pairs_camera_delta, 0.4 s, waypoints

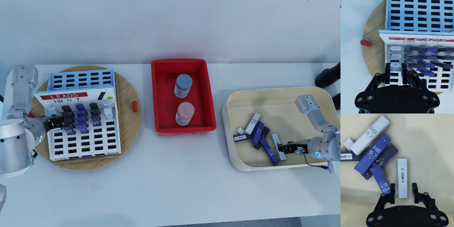R 355 98 870, -17 8 98, 97 -18 19, 30. L -304 14 712, -16 -17 97, 98 -10 14, 19. Camera 868, 10 -35 -93

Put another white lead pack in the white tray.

R: position x=-2 y=+3 z=+11 rotation rx=-1.8 ry=-1.1 rz=+0.3 grip=-1 | L: position x=-1 y=+2 z=+7 rotation rx=+0.2 ry=+0.0 rz=-0.1 grip=-12
